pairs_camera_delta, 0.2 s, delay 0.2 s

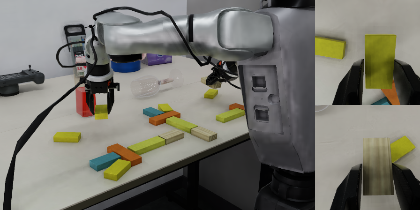R 166 -70 1141, -43 37 82, 83 -20 52, 30. L -132 11 893, -2 83 56, 99 -4 11, 29. Camera 386, 0 -94 -34

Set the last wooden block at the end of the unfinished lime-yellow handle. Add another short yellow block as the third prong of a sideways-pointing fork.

R: position x=-6 y=+12 z=-43 rotation rx=-1.0 ry=-36.3 rz=-11.8 grip=-30 | L: position x=-4 y=+14 z=-33 rotation rx=+0.1 ry=+30.9 rz=+10.8 grip=-29
